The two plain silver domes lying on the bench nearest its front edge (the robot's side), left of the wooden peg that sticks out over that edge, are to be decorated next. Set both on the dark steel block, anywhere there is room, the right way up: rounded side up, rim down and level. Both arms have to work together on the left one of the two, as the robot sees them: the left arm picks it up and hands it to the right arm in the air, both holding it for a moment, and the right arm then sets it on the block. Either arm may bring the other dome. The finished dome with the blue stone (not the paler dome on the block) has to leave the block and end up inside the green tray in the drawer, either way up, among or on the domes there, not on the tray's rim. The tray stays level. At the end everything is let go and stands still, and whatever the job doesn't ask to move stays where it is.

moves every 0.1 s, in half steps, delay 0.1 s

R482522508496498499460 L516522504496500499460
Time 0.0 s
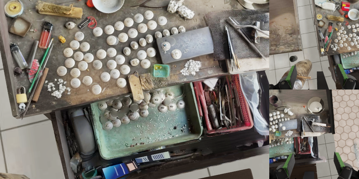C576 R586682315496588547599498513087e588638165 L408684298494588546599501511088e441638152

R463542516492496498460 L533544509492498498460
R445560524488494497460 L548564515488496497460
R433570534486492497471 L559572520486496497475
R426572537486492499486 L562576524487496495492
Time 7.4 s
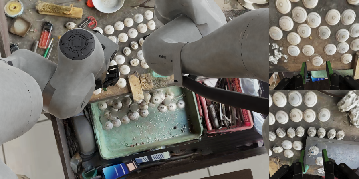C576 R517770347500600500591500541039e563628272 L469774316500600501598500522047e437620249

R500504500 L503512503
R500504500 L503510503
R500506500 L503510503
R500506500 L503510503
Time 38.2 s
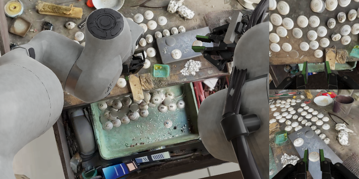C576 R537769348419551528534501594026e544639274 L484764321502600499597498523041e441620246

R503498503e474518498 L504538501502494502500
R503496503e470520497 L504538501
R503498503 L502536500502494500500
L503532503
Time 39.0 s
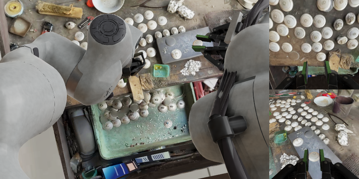C576 R537769349419551529533500594026e541641274 L483768320500600500596500529041e442621249

L506516501
L506514501
R501498496 L506512501
R498498498 L505512503
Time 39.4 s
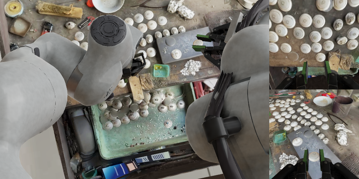C576 R537769349419551529534500594026e540642274 L484769320500600500596500528041e442621249

R498496498 L505512503
L503512503
R498496500 L503512503
L503512503
L505512503
L506512501
L504510501
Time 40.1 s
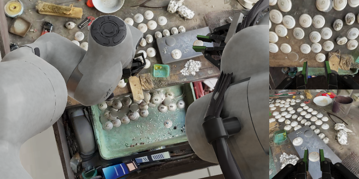C576 R537769349419551529534500594026e540642274 L484769321500600500596500528041e442621250

L504508501
L503508503
L503506503
L503506503
L503506503
L503506503
L503506503
L503506503
L502506500
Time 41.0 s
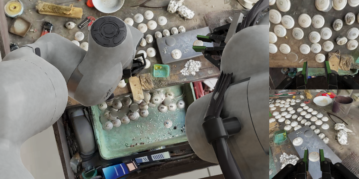C576 R537769349419551529534500594026e540642274 L484769321500600500596500528041e442622250

L502504500
hold
hold
hold
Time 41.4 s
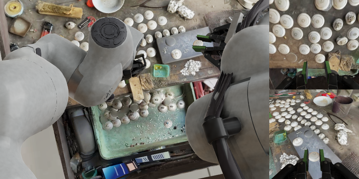C576 R537769349419550529534500594026e540642274 L484770320500600500596500528041e442622251

hold
hold
hold
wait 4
R500502500500500500517
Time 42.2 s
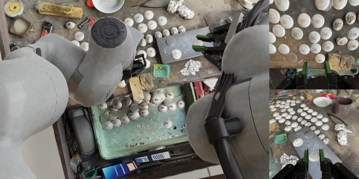C576 R537768349419550529534500594026e540641273 L484770320500600500596500528041e442622251

R500502500500500500517
R500502500500500500517
R500502500500500500510
hold
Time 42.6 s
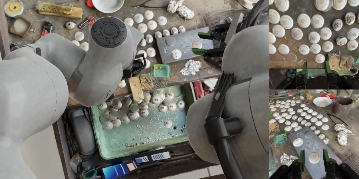C576 R537768349419550529534500594043e541641273 L484770321500600500596500528041e442622251

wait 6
R513480497 L500510500
R526458494 L500518500
R542442485 L502524500
R555432476500498498500 L502528500
R559434466499496496500 L503526503
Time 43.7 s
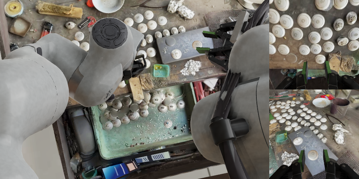C576 R541765348419550530535500594043e543639272 L484771320500600500596500528041e442623252

R560440460497494495500 L503522503
R560446460497492493500 L503518505
R556452461497492493500 L503516505
R539464472497494495500 L503512505
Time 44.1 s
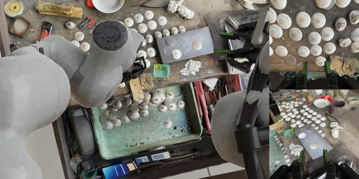C576 R551757344420552528533500594043e549632269 L484774320500600500596500528041e442624253

R532468477497494495500 L502510502
R528472478497494495500 L498508502
R527474480497494495500 L498506502
R522474484499494496500 L496506499
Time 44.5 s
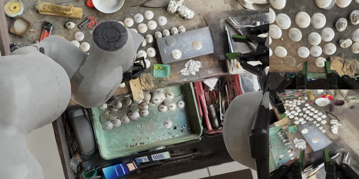C576 R558753340420554527532500595043e552629266 L484775320500600500596500528041e443624254

R517476487499494496500 L496506499
R515476489498494498500 L495506497
R512476491 L493506496
R512476491 L491506494
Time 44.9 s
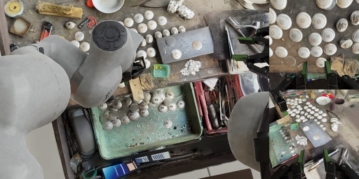C576 R561751339421555526531500595043e553628265 L484775320500600500596500528041e442624254

R508478492 L493506494
R503480495 L490506491
R499482496 L487506487
R498484498 L487506487
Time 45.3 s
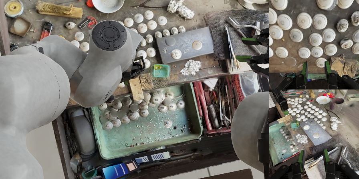C576 R563751338421555526531500595043e554627265 L483775320500600500596500528041e442624254

R498484498 L487506487
R498484498 L487506487
R498484498 L487506487
R498484498 L487504487
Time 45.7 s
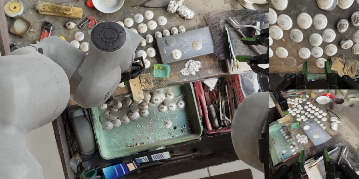C576 R563751338421555526531500595043e554627264 L483775320500600501596500529041e442624254

R498484498 L487504487
R498484500 L487502487
R498488502 L485502486
R497492503 L485502486
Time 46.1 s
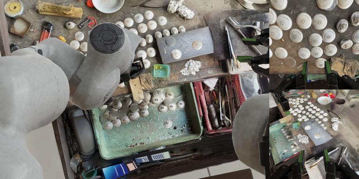C576 R563749337421556525530500596043e554626264 L484775320501600502596499529041e442624254

R500496502 L485502486
L485502486
L487502487
L486502489
L490502490
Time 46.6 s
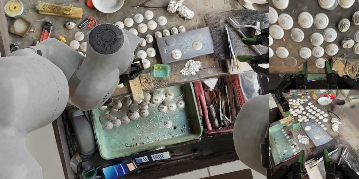C576 R562749337421556524529500596043e554626263 L483775320500600501596499529041e442624254

R499498504 L495498497
R499498504 L503494505
R499498504 L503494505
R501498504 L503494505
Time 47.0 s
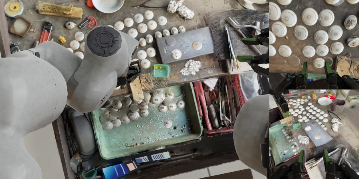C576 R562749337420555524529500596043e554626263 L481776318500600500596500529041e442624254

R501498504 L503494505
R501498504 L503494505
L503494505
L503494505
L503494505
L503494505
L505494505
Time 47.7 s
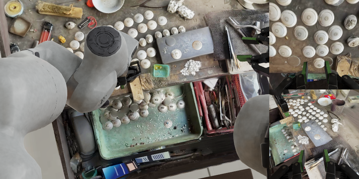C576 R562748338420555524529500596043e554626263 L481776318500600500596500528041e442624254

L505494505
L505494503
L509496506
L510496509
L510498509
L510498510
L510500510
L510500510
L510502510
L510502510
L510502510
L510502510
L510502510
L510502510
L510504509
L509506506
L508508502
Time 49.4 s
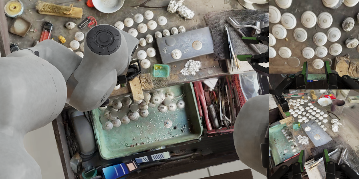C576 R562748338420555524529500596043e554626263 L481776319500600501596500528041e442624254

L508508500
L506508499
L506506501
L506506501
L504504501
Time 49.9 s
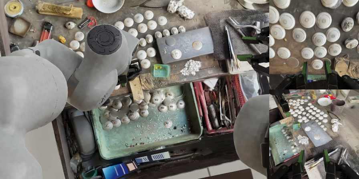C576 R562748338420555524529500596043e554626263 L482776319500600501596500528041e442624254

L504504501
L504504501
L504504501
L504504501
L504504499
L502504498
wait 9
L500502500
L500500500
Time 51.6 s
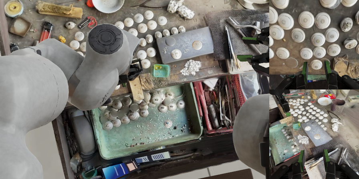C576 R563749338420556524529500596043e554626263 L482776320500600501596500528041e442624254

L500500500498500500460
L500500500498500500460
L500500500500500500460
L501496496500500500475
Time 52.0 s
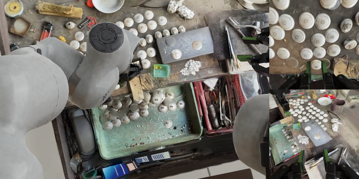C576 R563749338420556524529500596043e554626263 L482776320500600500596500528026e442624254

L501496496500500500475
L501496496500500500475
L501496496
L501496496
L501496496
L499496496
L500470498
L502444500
L515424514500514498490
L529408527500528498490
L538404539501538496490
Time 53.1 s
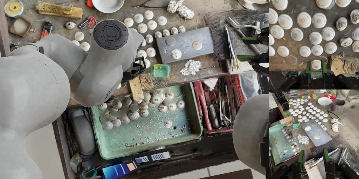C576 R562749338420556524529500596043e554626263 L484772320498600500597502524026e442623253

L543408545501544496490
L529434533499532494490
L514458518499518494490
L503476505497508493490
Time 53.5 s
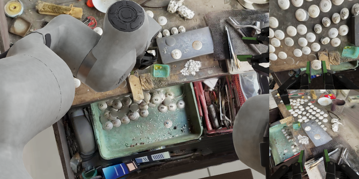C576 R562749338420556524529500596043e554626263 L490762326497600501600503506026e443621250

L496484499497504493490
L496484499497504493490
L498484500497504493490
L498484498497502493490
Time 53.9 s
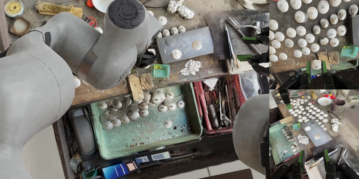C576 R562749338420556524529500596043e554626263 L490761327498600501600502505026e443621250

L500484498497502493490
L500484498497502493490
L500484498497502493490
L500484498497502493490
L500484500499502494490
L498484500
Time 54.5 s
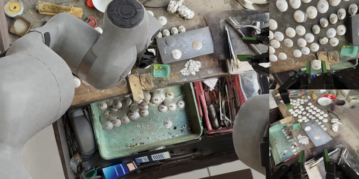C576 R562749338420556524529500596043e554626263 L490761326499600500600501504026e442621250

L496486499
L498486498
L498488498
L498488498
L498488498
L498488498
L498488498
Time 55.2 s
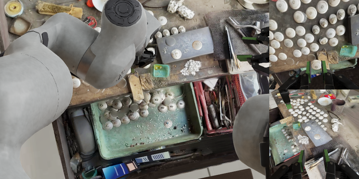C576 R562749338420556524529500596043e554626263 L490761327500600500600500504026e442621249

L497490497
L495494497
L495498495
L495502493
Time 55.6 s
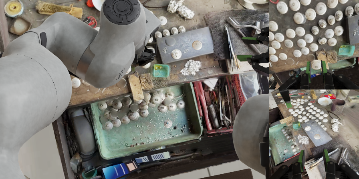C576 R562749338420556524529500596043e554626263 L490759327500600501600500504026e442621248

L496502491
L495502493
L497502493
L497500495
L497500495
L497500497
L497500497
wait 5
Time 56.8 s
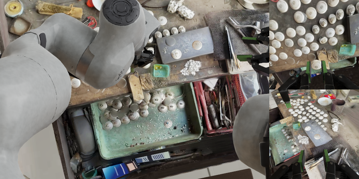C576 R562749338420556524529500596043e554626264 L490759327500600500600500504026e442621248

hold
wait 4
L525502516
L546502531
L569504548
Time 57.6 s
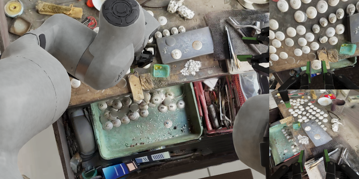C576 R562749338420556524529500596043e554626264 L490759326500600500600500504026e442620248

L588508563
L592516564495496503490
L593526568495494503490
L590530574497494505490
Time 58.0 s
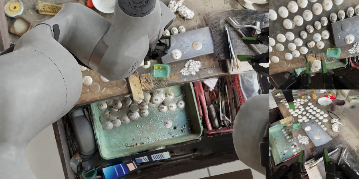C576 R562749338420556524529500596043e554626264 L501756332503600501600497502026e444623252

L583532576499494506490
L580538580498496508490
L576542579500496510490
L564544570500496510490
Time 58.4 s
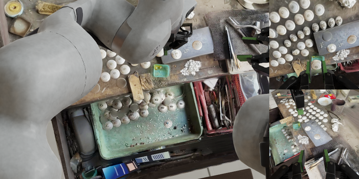C576 R562749338420556524529500596043e554626264 L513757339504600500600496503026e448629259

L553552563500496510490
L541556554502496511490
L532556550502496511490
L523548542502496511490
